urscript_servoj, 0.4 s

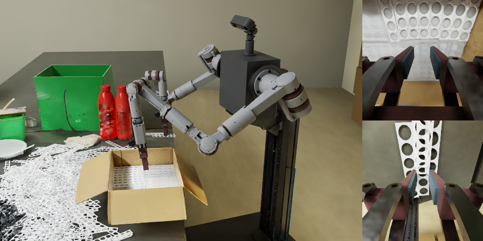R joints 143 -65 -119 -112 68 141 81, 315 -294 19, -7 -3 -100, -35 -93 5, 20. L joints -146 -90 129 -79 -43 128 -37, 568 229 106, -12 3 -99, -22 -97 0, 28. Camera 941 1678 839, -32 -88 -34, -94 34 0
servoj([2.4989, -1.1374, -2.0812, -1.9518, 1.1861, 2.4645, 1.4066]) # right
rq_move(190) # right
servoj([-2.5516, -1.5786, 2.2469, -1.3758, -0.7446, 2.2342, -0.6402]) # left
rq_move(165) # left

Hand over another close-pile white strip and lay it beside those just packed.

servoj([2.4994, -1.1392, -2.0809, -1.9518, 1.1888, 2.4695, 1.4066]) # right
rq_move(201) # right
servoj([-2.5808, -1.6044, 2.2155, -1.3410, -0.7270, 2.2543, -0.6166]) # left
rq_move(161) # left
